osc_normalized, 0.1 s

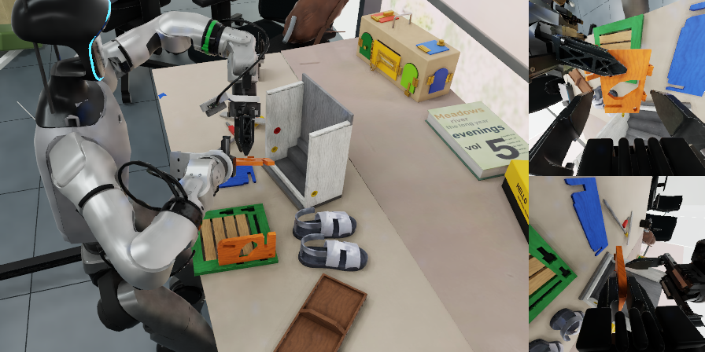R 247 -2 128, 34 77 -55, 13 54 83, 8. L 281 15 145, -13 -54 -83, 1 84 -55, 79. Camera 159 -756 767, 16 73 -67, 98 -21 0

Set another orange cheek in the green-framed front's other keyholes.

[-0.002, -0.009, -0.026, -0.102, -0.004, 0.010, 1.00, -0.007, 0.003, -0.022, -0.039, 0.045, 0.040, -1.00]
